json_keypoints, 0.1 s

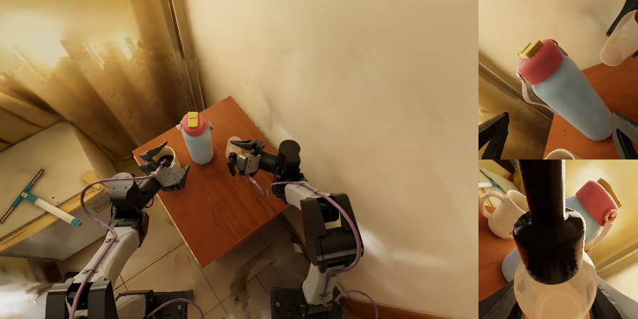R 436 -20 159, 39 91 -10, 67 -21 71, 48. L 400 147 203, 82 -54 -17, -53 -61 -59, 89. Camera 78 -18 927, 39 -2 -92, -3 -100 2
{"right": {"points": [388.9, -129.4, 170.8, 413.4, -12.5, 134.6, 459.1, -27.0, 182.9]}, "left": {"points": [300.9, 212.0, 223.2, 370.8, 113.5, 170.5, 428.3, 180.3, 234.6]}}

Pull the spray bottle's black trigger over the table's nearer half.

{"right": {"points": [429.2, -117.8, 190.1, 484.2, -10.4, 194.4, 492.8, -18.6, 216.0]}, "left": {"points": [301.1, 203.0, 212.5, 358.6, 99.5, 156.4, 414.4, 141.3, 235.0]}}
